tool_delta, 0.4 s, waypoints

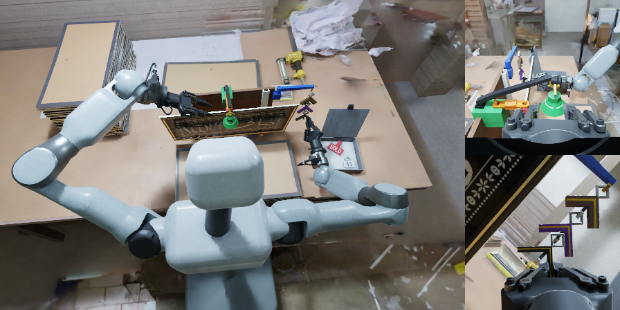R 356 1069 780, -15 -11 98, 70 -71 2, 9. L -94 790 615, 86 50 8, 9 0 -100, 41. Camera 1215, -1 88 47, 100 1 0

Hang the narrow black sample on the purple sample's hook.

R498497508500500500491 L500500500500500500501
